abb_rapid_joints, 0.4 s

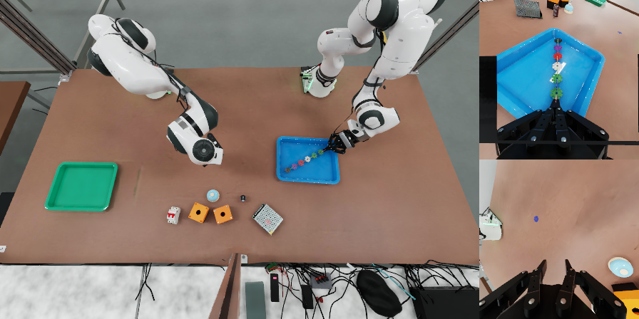R joints 17 41 25 -73 -17 87 -86, 514 -191 182, -29 -27 -92, 71 59 -39, 45. L joints -1 16 11 -145 -73 136 133, 425 501 26, 13 -61 -78, -86 -46 21, 2. Camera 848 29 1043, -34 -1 -94, 0 100 -1
T_ROB_R: MoveAbsJ [17.2,41.2,25.1,-72.9,-17.5,87.3,-86.3], vmax, fine, tool0;
T_ROB_R: g_MoveTo 45.0;
T_ROB_L: MoveAbsJ [-0.5,16.4,10.7,-145.2,-72.8,136.4,133.4], vmax, fine, tool0;
T_ROB_L: g_MoveTo 1.9;

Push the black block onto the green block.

T_ROB_R: g_MoveTo 44.5;
T_ROB_L: MoveAbsJ [-0.4,16.4,10.7,-145.2,-72.7,136.4,133.4], vmax, fine, tool0;
T_ROB_L: g_MoveTo 29.0;
